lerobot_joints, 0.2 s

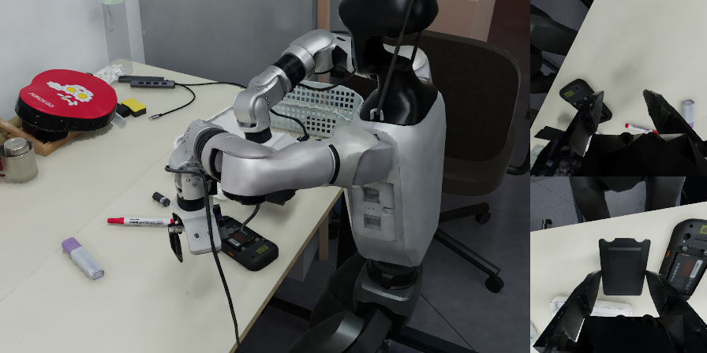R joints -95 -29 90 5 11 -13 78, 215 -6 68, -25 -4 -97, 13 99 -7, 60. L joints -105 84 -102 -15 108 -71 30, 232 235 82, -1 0 -100, 73 68 -1, 57. Camera -245 934 828, 37 -73 -58, -89 -45 0
{"right_j1.pos": -94.5, "right_j2.pos": -29.4, "right_j3.pos": 90.2, "right_j4.pos": 5.1, "right_j5.pos": 10.8, "right_j6.pos": -13.0, "right_j7.pos": 77.8, "right_grip.pos": 73, "left_j1.pos": -105.0, "left_j2.pos": 83.8, "left_j3.pos": -102.3, "left_j4.pos": -14.8, "left_j5.pos": 108.4, "left_j6.pos": -70.9, "left_j7.pos": 30.4, "left_grip.pos": 69}

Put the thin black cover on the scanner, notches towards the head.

{"right_j1.pos": -96.2, "right_j2.pos": -19.0, "right_j3.pos": 88.7, "right_j4.pos": 17.5, "right_j5.pos": 13.7, "right_j6.pos": -10.9, "right_j7.pos": 78.4, "right_grip.pos": 59, "left_j1.pos": -128.3, "left_j2.pos": 84.6, "left_j3.pos": -137.6, "left_j4.pos": -15.0, "left_j5.pos": 112.3, "left_j6.pos": -52.0, "left_j7.pos": 36.1, "left_grip.pos": 68}
